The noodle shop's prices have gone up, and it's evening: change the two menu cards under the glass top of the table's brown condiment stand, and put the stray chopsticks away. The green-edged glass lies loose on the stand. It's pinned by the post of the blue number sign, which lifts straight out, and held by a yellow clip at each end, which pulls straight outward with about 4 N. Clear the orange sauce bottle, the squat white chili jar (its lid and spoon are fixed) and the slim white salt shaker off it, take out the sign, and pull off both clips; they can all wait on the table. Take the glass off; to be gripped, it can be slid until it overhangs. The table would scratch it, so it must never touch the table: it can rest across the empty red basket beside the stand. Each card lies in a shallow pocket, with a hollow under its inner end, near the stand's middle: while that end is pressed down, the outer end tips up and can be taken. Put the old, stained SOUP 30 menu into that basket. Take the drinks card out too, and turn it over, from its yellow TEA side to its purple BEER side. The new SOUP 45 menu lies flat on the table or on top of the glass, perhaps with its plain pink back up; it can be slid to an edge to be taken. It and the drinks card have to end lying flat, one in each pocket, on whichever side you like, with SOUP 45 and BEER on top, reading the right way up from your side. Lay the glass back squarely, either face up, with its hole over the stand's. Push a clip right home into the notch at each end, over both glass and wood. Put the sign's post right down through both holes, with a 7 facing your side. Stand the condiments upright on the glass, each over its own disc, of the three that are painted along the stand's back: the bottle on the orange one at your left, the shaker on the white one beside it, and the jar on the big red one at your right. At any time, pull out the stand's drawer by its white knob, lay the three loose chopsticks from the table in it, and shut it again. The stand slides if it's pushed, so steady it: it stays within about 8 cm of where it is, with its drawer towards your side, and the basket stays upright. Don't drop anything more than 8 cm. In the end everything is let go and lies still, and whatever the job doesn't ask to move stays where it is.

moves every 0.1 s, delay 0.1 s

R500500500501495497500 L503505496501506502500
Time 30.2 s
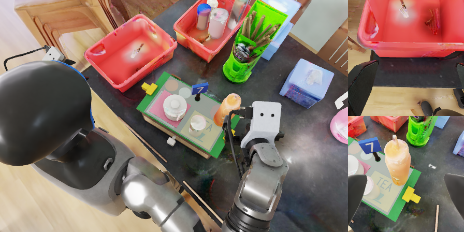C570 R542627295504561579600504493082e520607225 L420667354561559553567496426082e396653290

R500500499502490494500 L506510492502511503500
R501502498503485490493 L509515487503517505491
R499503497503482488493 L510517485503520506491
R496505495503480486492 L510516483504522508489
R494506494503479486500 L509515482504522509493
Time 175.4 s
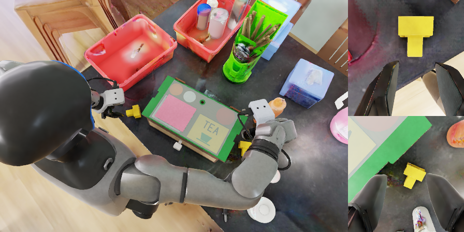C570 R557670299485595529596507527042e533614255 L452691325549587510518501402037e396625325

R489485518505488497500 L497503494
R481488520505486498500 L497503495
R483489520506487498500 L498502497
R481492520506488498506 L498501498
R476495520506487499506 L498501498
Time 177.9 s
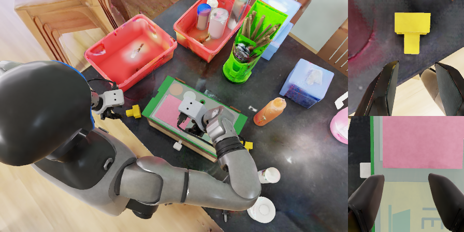C570 R512675306458588520552505585047e533619255 L451692324549587509518500402037e396625324

R506495507503502499500 L500501498
R506495507503502499500 L500501498
R506495507504502499500 L500501498
R506495507504502498500 L500501498
R506495507504502498500
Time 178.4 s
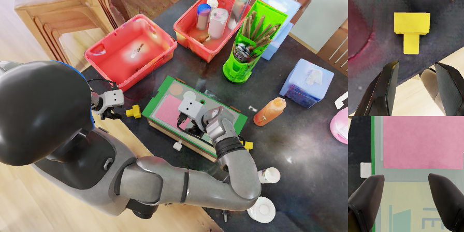C570 R512675306457588520551505586047e533619255 L451692324549587509518500402037e396625324

R506495507503502498500
R507495507503502498500
R507495507503502498500
R507495507504502498500
R507495508504502498500
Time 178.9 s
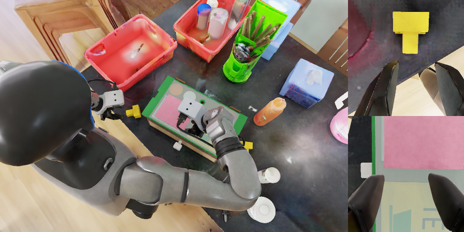C570 R511675306457588520551505586047e533619255 L451692324548587508518499402037e396625324

R507495508504502498500
R510497513506504498500
R514500518508505497500
R513503516507504497500
R512505512505503497500
R510505505502503497500
R509505502501503497500
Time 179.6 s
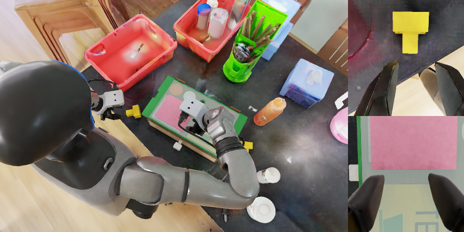C570 R513677308458588524553503584047e533621255 L451692324548587508518499402037e396625324

R508501502501503497500
R508500503502503498500
R503500507502504498500
R497500511502506498500
R493500514501507498500
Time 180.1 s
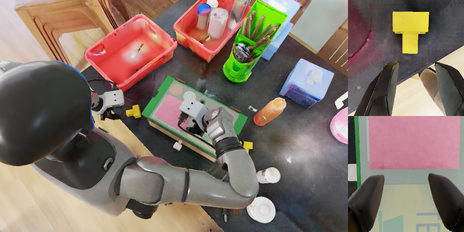C570 R512678309459588524554502584047e533622256 L451692323548587508518499402037e396625324

R491499513501507499500
R490499513501507499500
R490500513501508499500
R490500514501508499500
R491500514501508499500
